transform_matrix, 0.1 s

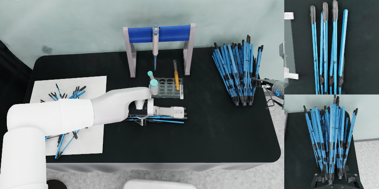R 531 -396 182, 64 -2 -77, -5 -100 -2, 40. L 435 68 37, 21 5 -98, -98 0 -21, 30. Camera 152 -11 876, 42 10 -90, 3 -100 -9
right matrix: 0.767 -0.052 0.639 0.531 -0.054 -0.998 -0.017 -0.396 0.639 -0.021 -0.769 0.182; gripper: 0.040
left matrix: 0.008 -0.977 0.213 0.435 -0.999 0.002 0.047 0.068 -0.046 -0.213 -0.976 0.037; gripper: 0.030

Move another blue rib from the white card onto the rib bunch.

right matrix: 0.768 -0.053 0.638 0.531 -0.054 -0.998 -0.017 -0.396 0.638 -0.022 -0.770 0.182
left matrix: 0.009 -0.977 0.213 0.436 -0.999 0.001 0.045 0.069 -0.044 -0.213 -0.976 0.038; gripper: 0.036
